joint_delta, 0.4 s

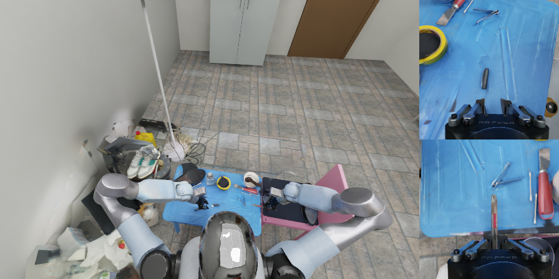R joints -104 -39 30 109 59 -7 -26, 355 -313 62, 5 26 -97, 98 -21 0, 11. L joints 140 45 -78 -115 -71 28 9, 355 46 51, 5 -43 -90, -99 -15 2, 28. Camera -46 48 1253, 62 0 -79, 2 -100 2

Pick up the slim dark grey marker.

R510519457448444570459489 L465416553447473502440501
